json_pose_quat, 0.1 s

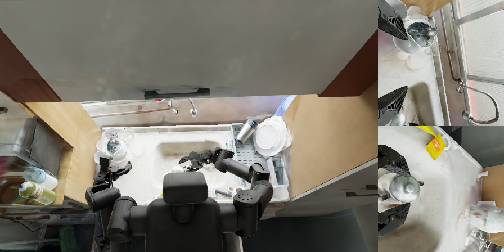R 370 22 133, -6 78 -62, 100 9 0, 60. L 369 343 349, 78 -19 -60, -23 -97 1, 95. Camera -101 -3 1561, 48 -3 -88, -3 -100 1
{"right": {"position": [0.370, 0.022, 0.133], "rotation": [0.319, -0.608, -0.664, -0.296], "gripper": 0.060}, "left": {"position": [0.369, 0.343, 0.349], "rotation": [0.055, 0.888, -0.104, 0.445], "gripper": 0.095}}

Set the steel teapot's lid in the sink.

{"right": {"position": [0.367, 0.027, 0.129], "gripper": 0.044}}
